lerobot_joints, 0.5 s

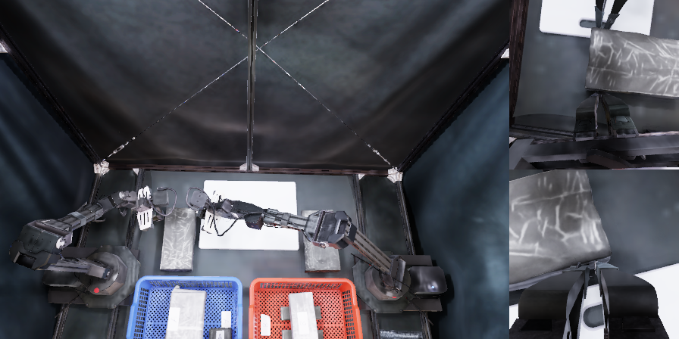R joints -20 46 -25 7 25 -11, 225 179 51, 17 66 -73, 97 -24 1, 0. L joints 74 -9 58 -43 36 95, 214 315 41, 7 -47 -88, -98 -20 3, 0. Camera -211 -1 1255, 46 -2 -89, 1 -100 3
{"right_j1.pos": -20.4, "right_j2.pos": 46.1, "right_j3.pos": -24.6, "right_j4.pos": 6.7, "right_j5.pos": 24.8, "right_j6.pos": -10.5, "right_grip.pos": 0, "left_j1.pos": 73.6, "left_j2.pos": -9.4, "left_j3.pos": 57.9, "left_j4.pos": -43.4, "left_j5.pos": 36.5, "left_j6.pos": 94.7, "left_grip.pos": 0}

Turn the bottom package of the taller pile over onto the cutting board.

{"right_j1.pos": -19.3, "right_j2.pos": 33.5, "right_j3.pos": -22.9, "right_j4.pos": 12.1, "right_j5.pos": 28.5, "right_j6.pos": -13.1, "right_grip.pos": 0, "left_j1.pos": 69.0, "left_j2.pos": -25.9, "left_j3.pos": 43.1, "left_j4.pos": -29.1, "left_j5.pos": 61.4, "left_j6.pos": 68.2, "left_grip.pos": 1}
